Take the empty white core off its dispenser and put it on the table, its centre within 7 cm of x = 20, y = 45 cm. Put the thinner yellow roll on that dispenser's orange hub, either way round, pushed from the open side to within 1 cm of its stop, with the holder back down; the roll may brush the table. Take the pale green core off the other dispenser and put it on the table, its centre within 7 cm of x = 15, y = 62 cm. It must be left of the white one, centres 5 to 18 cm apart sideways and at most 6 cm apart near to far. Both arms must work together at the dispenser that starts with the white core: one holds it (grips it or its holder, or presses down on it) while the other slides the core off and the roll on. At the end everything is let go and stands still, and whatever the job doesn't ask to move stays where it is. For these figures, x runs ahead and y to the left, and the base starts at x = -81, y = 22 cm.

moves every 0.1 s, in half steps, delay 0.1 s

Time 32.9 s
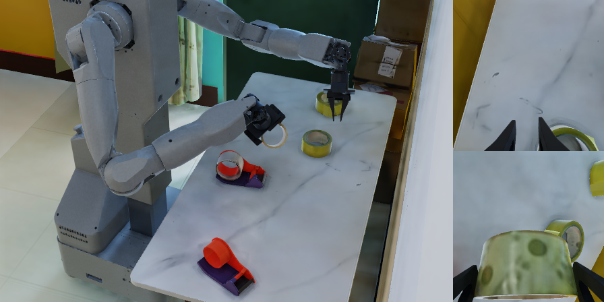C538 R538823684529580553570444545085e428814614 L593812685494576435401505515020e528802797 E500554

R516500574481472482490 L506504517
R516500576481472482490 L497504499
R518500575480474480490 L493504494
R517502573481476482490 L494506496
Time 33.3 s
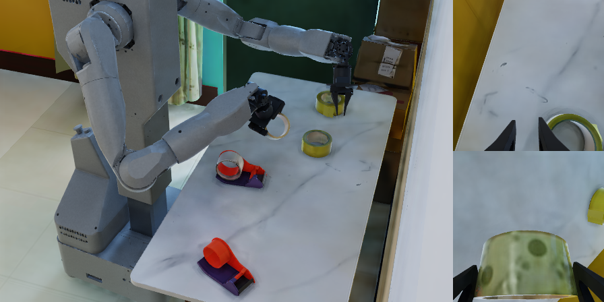C538 R541825700530584545550446567085e438815620 L596811690496575434401505512020e527802801 E500554

R517504573481474482490 L495506498
R517504573481474482490 L497504499
R517504573481476482490
R517504573482476484490
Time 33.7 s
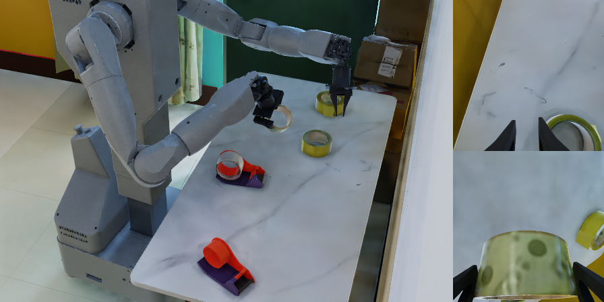C538 R544828713533586538531452582085e447815626 L596812689496575434401505512020e527802801 E500554

R517506573482476484490
R517506573484476483490
R517506573484476483490
R516508574482476484490
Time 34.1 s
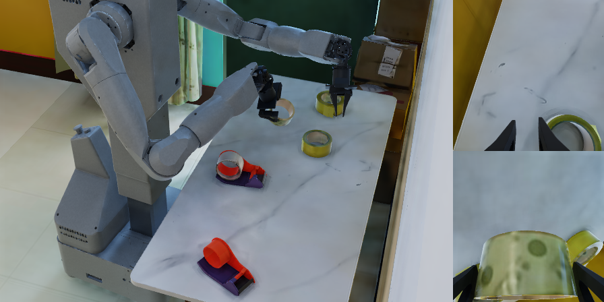C538 R547831727537587532512461591085e455814634 L596812689496575434401505512020e527802801 E500554

R517508573482476484490
R516506576482476484490
R517506573482476484490
R517508573483476486490
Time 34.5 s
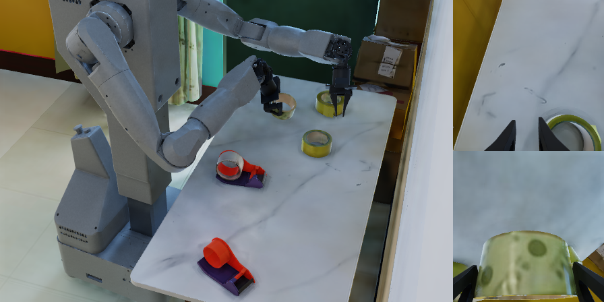C538 R549834740541587526493474596085e463813642 L596812689496575434401505512020e527802801 E500554

R517508573485476485490
R517510571482478484490e552464534
R514514570482478484490e556458532
R519514566482478484490
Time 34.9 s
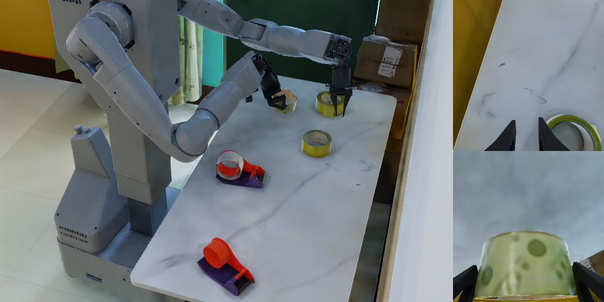C538 R551839753545587523478486596085e470810649 L596812689496575434401505512020e527802801 E500554

R523512556485482485490
R513510540491488491490
R504520529496492495490e527470512
R505526520496494495490e526470504
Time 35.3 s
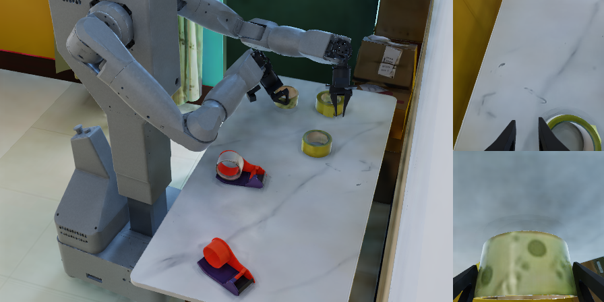C538 R553842764549584522466495594085e477805655 L596812689496575434401505512020e527802801 E500554

R513520510493494494490
R517508508496498495490
R504508514
R499508512
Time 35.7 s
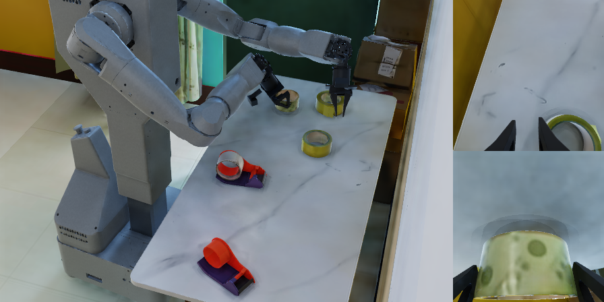C538 R555847764550584519464500593085e480802656 L596812689496575434401505512020e527802801 E500554

R499510507
R503514501
R500516500
R498516501
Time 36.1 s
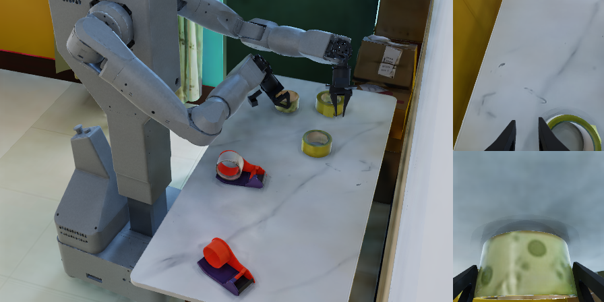C538 R555848765551584520464500593085e480802657 L596812689496575434401505512020e527802801 E500554

R497512503
R500506500
hold
hold
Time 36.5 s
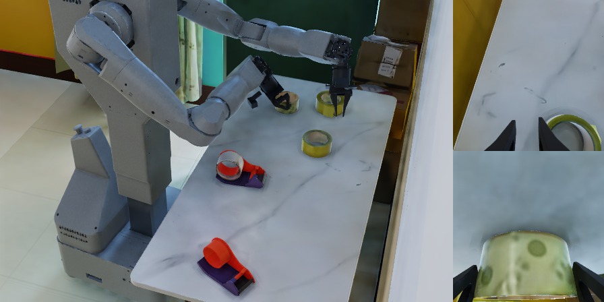C538 R555849765551584520464500593085e480803657 L596812689496575434401505512020e527802801 E500554

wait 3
R500502500500500500514
R500502500500500500505
hold
hold
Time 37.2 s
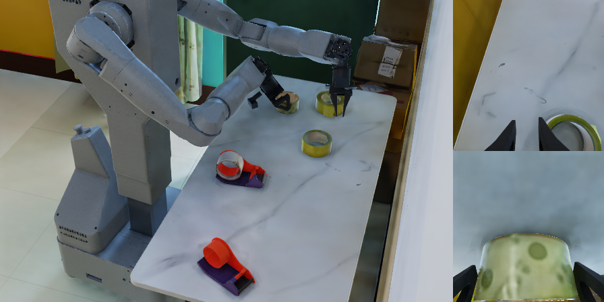C538 R555850765551584520464500593088e480803657 L596812689496575434401505512020e527802801 E500554

R501496502
R501496502
R485478496
R470460487
R465442485503500503500
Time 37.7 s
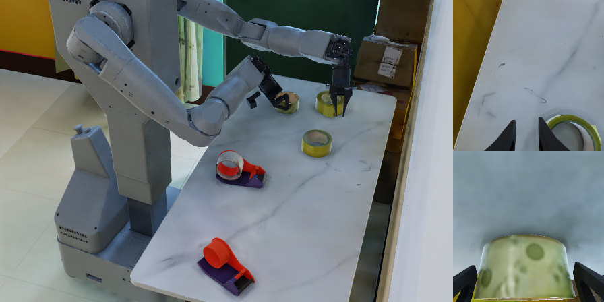C538 R551847766551584520463500593088e479803655 L596812689496575434401505512020e527802801 E500554

R479436472504504505500
R492458477
R490476463508512507500
R480486445514522518500e480500454
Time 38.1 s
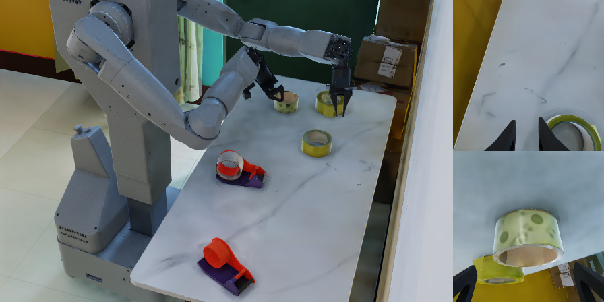C538 R549838762549584521466496594088e478802651 L596812689496575434401505512020e527802801 E500554

R471492430520526524500e465508441
R478494422517526523500
R481490423519528522500
R473496429519526522500
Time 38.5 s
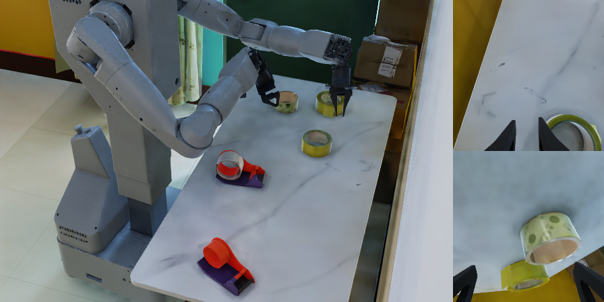C538 R545834750540588525484480597088e473803642 L596812689496575434401505512020e527802801 E500554

R471496430519526522500
R471498430520526524500
R473496429520526524500
R475492428517528523500
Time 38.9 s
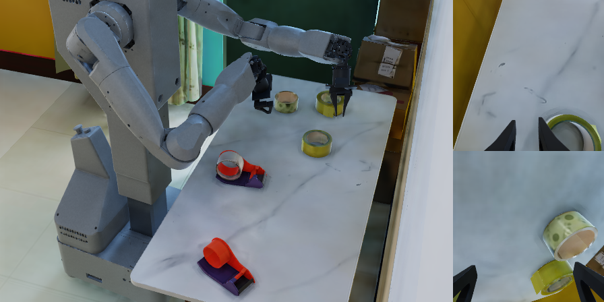C538 R539832736529590533508463593088e462806631 L596812689496575434401505512020e527802801 E500554

R474494426517528523500
R473494429519526522500
R472494427519526522500
R471496425517526523500
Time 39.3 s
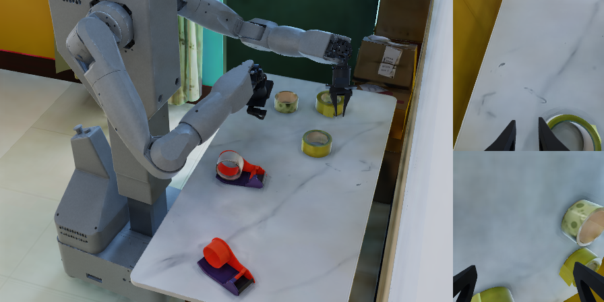C538 R534829723522589540531454583088e453807622 L596812689496575434401505512020e527802801 E500554

R472494427517526523500
R473494429519526522500
R471494430519524522500
R470496428517524523500
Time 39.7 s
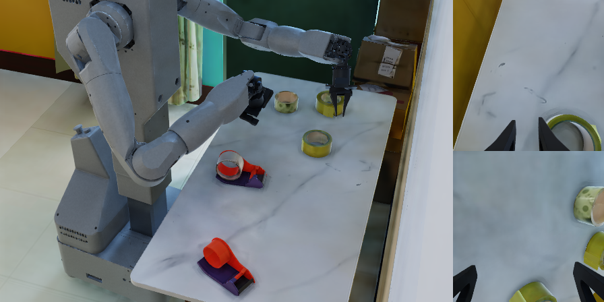C538 R529826712517586548550451571088e443807615 L596812689496575434401505512020e527802801 E500554

R472494427517526523500 L474502490
R473494429516526521500 L447504480503502501500
R472494427516524521500 L425506474
R471494430518524520500 L426508476503504501500
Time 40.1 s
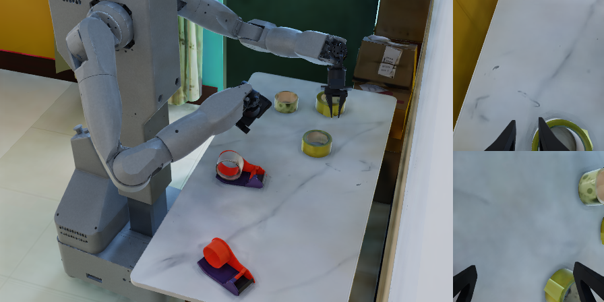C538 R524824697512581557570452553088e430805607 L588812686495576435401505513020e525804802 E500554

R473494429518524520500 L428508475
R471494430516524521500 L429510475503502501500
R471494430516524521500 L429510475503504503500
R473494429515524519500e436490478 L429510475
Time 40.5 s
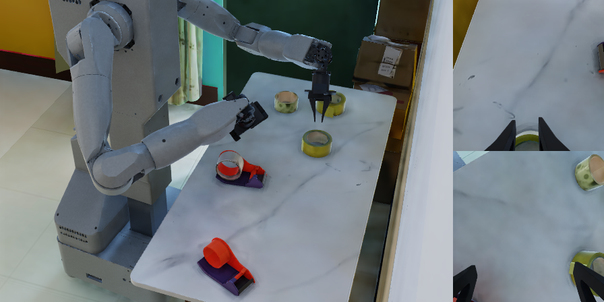C538 R519821686511575565582456537088e420803601 L575814682493577436401504515020e522808802 E500554

R474494426515522519500e436488480 L432510476503502501500
R469498431516522521500 L429514475
R469500431514522522500 L427518474503504501500
R470498428514522522500 L428518475
